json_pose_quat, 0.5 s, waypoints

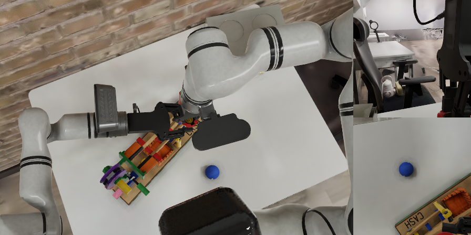R 299 -82 252, 5 3 -100, 13 99 3, 25. L 302 -73 226, -27 -93 -24, -96 28 -2, 39. Camera 116 27 990, 25 -11 -96, -39 -92 0
{"right": {"position": [0.299, -0.082, 0.252], "rotation": [0.025, 0.066, 0.997, 0.015], "gripper": 0.025}, "left": {"position": [0.302, -0.073, 0.226], "rotation": [0.490, 0.467, -0.633, 0.377], "gripper": 0.039}}

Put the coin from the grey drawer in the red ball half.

{"right": {"position": [0.299, -0.084, 0.281], "rotation": [0.026, 0.063, 0.998, 0.015], "gripper": 0.057}, "left": {"position": [0.302, -0.073, 0.227], "gripper": 0.000}}
